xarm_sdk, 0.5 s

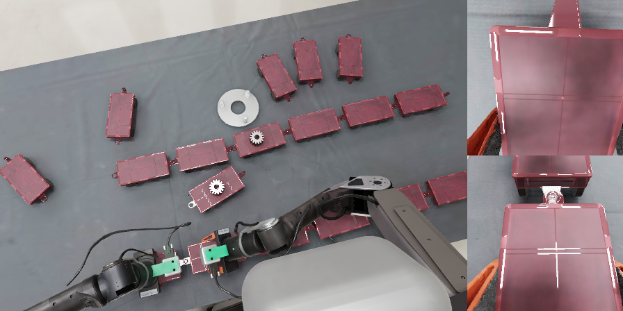R 210 151 44, 1 74 -67, 100 -2 -1, 75. L 212 306 38, 0 -8 -100, -100 1 0, 75. Camera 214 82 923, 28 -8 -96, -26 -97 0
right.set_servo_cartesian([210.3, 150.7, 44.4, -179.3, -47.9, 88.6])
right.set_gripper_position(643)
left.set_servo_cartesian([212.4, 305.8, 38.0, -180.0, -4.7, -90.8])
left.set_gripper_position(642)

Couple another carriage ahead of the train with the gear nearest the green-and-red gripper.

right.set_servo_cartesian([209.7, 151.2, 36.2, -179.7, -44.9, 88.9])
right.set_gripper_position(529)
left.set_servo_cartesian([212.4, 304.2, 32.9, -179.8, -4.7, -90.7])
left.set_gripper_position(525)
